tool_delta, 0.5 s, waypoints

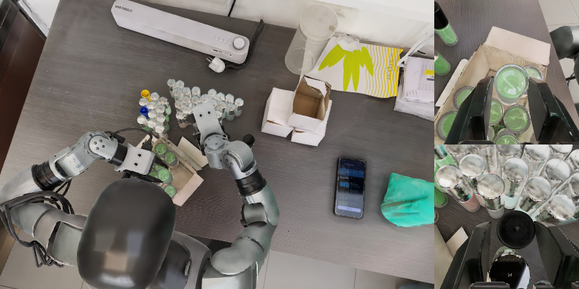R -24 894 258, -19 78 60, 95 0 31, 37. L -129 840 125, 73 62 -27, -35 0 -94, 29. Camera 975, 0 97 23, 100 0 0

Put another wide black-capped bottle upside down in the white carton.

R501499499500500500472 L470507521499500502480
